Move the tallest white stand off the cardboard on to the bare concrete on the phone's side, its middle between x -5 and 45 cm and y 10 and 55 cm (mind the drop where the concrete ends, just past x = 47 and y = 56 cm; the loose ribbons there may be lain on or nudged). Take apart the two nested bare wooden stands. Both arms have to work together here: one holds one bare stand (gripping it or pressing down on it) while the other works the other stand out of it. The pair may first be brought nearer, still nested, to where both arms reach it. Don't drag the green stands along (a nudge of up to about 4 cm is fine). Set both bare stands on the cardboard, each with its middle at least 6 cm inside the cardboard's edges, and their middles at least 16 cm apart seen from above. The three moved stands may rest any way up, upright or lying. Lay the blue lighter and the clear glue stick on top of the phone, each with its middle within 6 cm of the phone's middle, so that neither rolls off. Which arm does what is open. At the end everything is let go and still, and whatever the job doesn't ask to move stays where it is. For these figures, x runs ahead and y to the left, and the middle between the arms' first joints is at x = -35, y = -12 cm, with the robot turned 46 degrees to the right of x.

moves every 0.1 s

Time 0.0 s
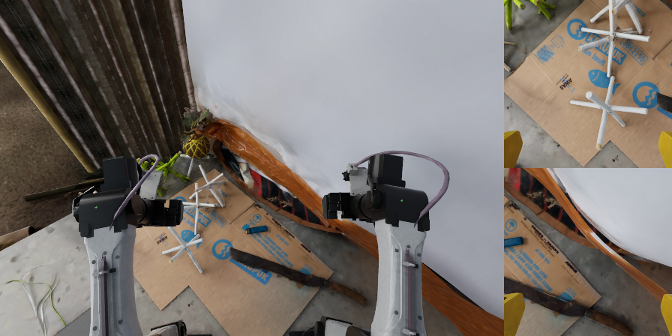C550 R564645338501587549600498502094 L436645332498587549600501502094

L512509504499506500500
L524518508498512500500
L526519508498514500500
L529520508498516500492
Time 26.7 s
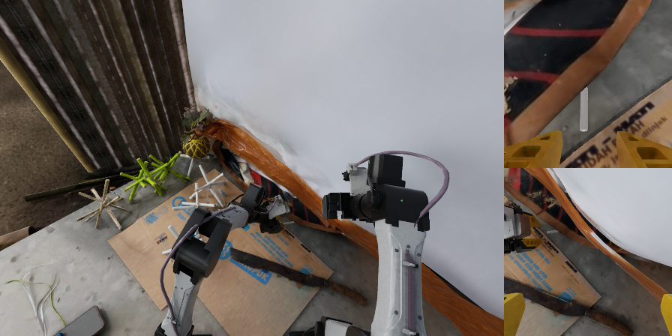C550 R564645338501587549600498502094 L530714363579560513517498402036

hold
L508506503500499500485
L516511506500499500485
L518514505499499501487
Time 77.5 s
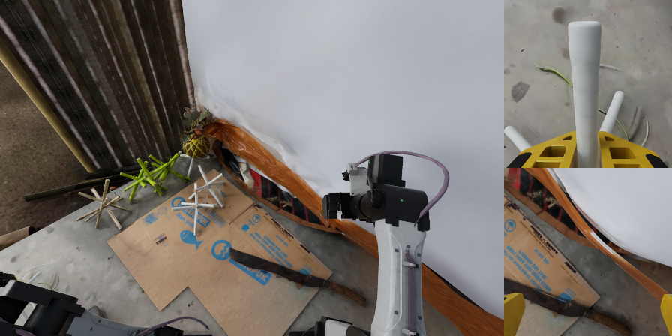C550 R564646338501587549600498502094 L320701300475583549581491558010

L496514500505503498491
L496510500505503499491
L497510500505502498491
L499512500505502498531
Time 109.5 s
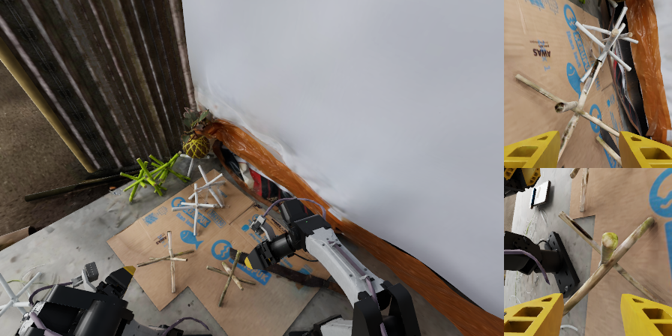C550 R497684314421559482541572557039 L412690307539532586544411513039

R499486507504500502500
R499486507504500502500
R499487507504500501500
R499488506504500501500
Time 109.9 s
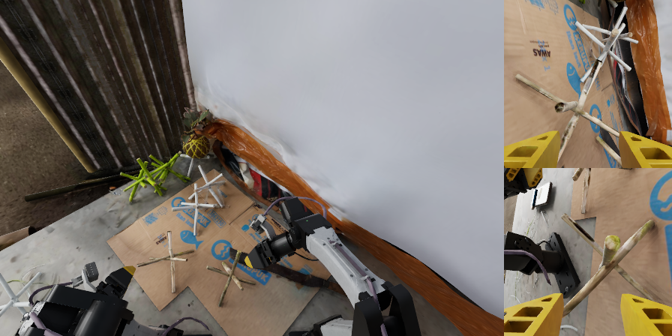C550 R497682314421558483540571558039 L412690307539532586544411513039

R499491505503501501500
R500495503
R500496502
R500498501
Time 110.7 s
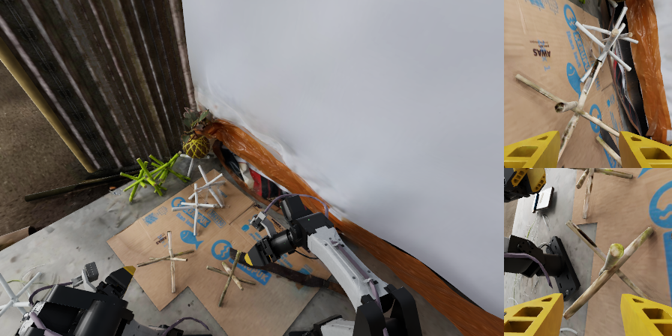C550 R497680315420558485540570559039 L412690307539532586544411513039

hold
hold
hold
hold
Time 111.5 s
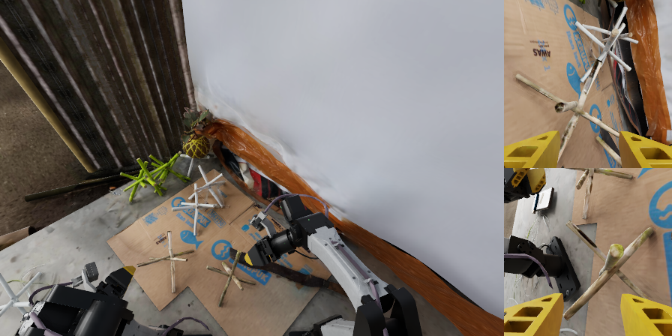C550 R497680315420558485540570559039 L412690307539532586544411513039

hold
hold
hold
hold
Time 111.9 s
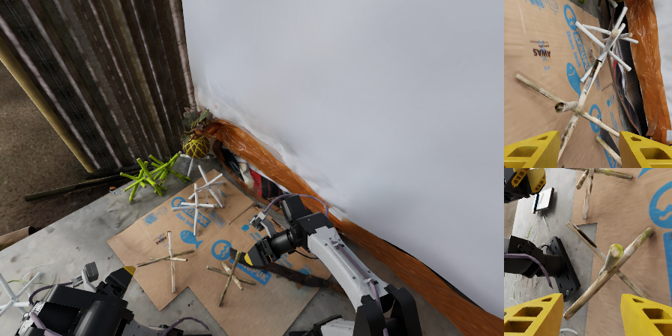C550 R497680315420558485540570559039 L412690307539532586543411513039

done
